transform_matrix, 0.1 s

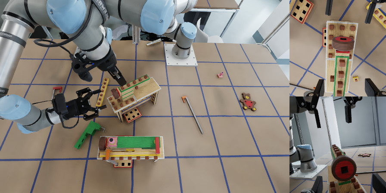R 563 -138 258, -40 92 -1, 91 39 -13, 79. L 521 -58 354, -15 22 -96, -82 -57 0, 66. Camera 869 24 809, -50 5 -87, 2 100 4
right matrix: 0.117 0.910 -0.399 0.563 0.058 0.395 0.917 -0.138 0.991 -0.130 -0.007 0.258; gripper: 0.079
left matrix: 0.554 -0.819 -0.151 0.521 -0.788 -0.574 0.221 -0.058 -0.268 -0.004 -0.963 0.354; gripper: 0.066

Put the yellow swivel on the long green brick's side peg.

right matrix: 0.192 0.928 -0.320 0.565 0.085 0.309 0.947 -0.146 0.978 -0.210 -0.019 0.259
left matrix: 0.637 -0.751 -0.174 0.512 -0.723 -0.660 0.204 -0.052 -0.268 -0.004 -0.963 0.372
